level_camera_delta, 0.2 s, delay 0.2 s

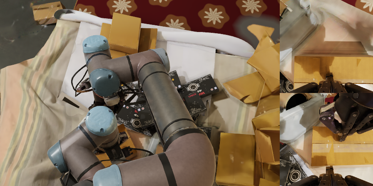R -102 1105 352, 8 88 -46, -91 -12 -39, 0. L -98 1112 253, 0 100 -1, -90 0 -44, 0. Camera 1271, 0 92 38, 100 0 0

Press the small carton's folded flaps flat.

R500500500500500500501 L517499501500500500501
